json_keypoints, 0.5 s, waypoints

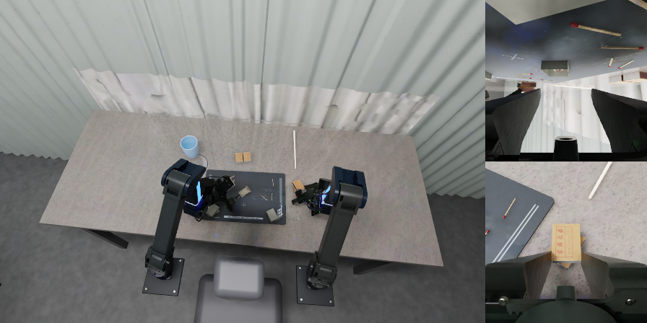R 388 -251 34, 59 31 -74, 47 -88 0, 36. L 352 48 50, 50 -67 -55, 80 60 0, 59. Camera -100 -21 1161, 48 3 -88, 6 -100 0
{"right": {"points": [317.4, -288.8, 123.8, 375.1, -226.6, 34.4, 401.5, -276.0, 34.6]}, "left": {"points": [292.0, 128.8, 116.0, 383.7, 71.7, 50.4, 320.0, 24.4, 50.5]}}

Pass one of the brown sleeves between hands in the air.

{"right": {"points": [321.9, -281.5, 154.6, 375.8, -218.9, 64.6, 400.8, -256.9, 64.7]}, "left": {"points": [341.9, 170.9, 157.3, 416.4, 91.3, 93.0, 341.7, 61.4, 93.7]}}
